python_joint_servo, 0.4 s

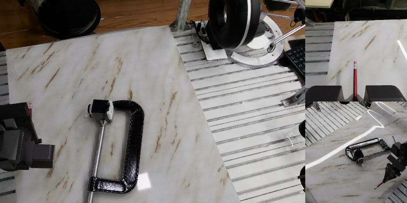R joints -12 100 50 -52 -58 -105, 257 70 43, 6 85 -52, 100 -7 0, 5. Camera 482 -291 819, 17 42 -89, 96 -25 7
arm.servo_j([-0.204, 1.749, 0.864, -0.900, -1.008, -1.826])
arm.gripper.move(0.005)

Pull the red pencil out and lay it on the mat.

arm.servo_j([-0.213, 1.836, 0.832, -0.807, -1.007, -1.829])
arm.gripper.move(0.000)
